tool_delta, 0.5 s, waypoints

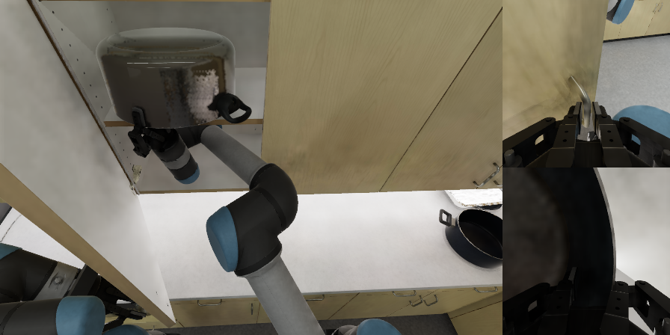R -219 305 429, -12 -97 -23, -39 26 -89, 17. L -243 633 135, 71 70 -9, -12 0 -99, 14. Camera 1074, 1 75 67, 100 -2 0

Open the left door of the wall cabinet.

R502493500500500500483 L500500500500500500499
